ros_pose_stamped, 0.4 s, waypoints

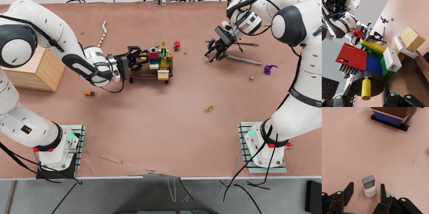R 489 -297 38, -33 62 -71, 89 46 -2, 51. L 417 74 160, 39 -90 -22, -50 -1 -86, 56. Camera -225 8 1027, 37 -1 -93, -2 -100 0
right_pose: {position: {x: 0.4887, y: -0.2972, z: 0.0375}, orientation: {x: -0.485, y: -0.788, z: -0.191, w: 0.329}}
right_gripper: {position: 0.0511}
left_pose: {position: {x: 0.4171, y: 0.0744, z: 0.1599}, orientation: {x: 0.337, y: -0.703, z: 0.626, w: 0.023}}
left_gripper: {position: 0.0563}

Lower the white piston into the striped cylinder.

right_pose: {position: {x: 0.4922, y: -0.2956, z: 0.0308}, orientation: {x: -0.493, y: -0.781, z: -0.206, w: 0.323}}
right_gripper: {position: 0.0515}
left_pose: {position: {x: 0.4173, y: 0.0746, z: 0.1599}, orientation: {x: 0.337, y: -0.703, z: 0.626, w: 0.022}}
left_gripper: {position: 0.0164}
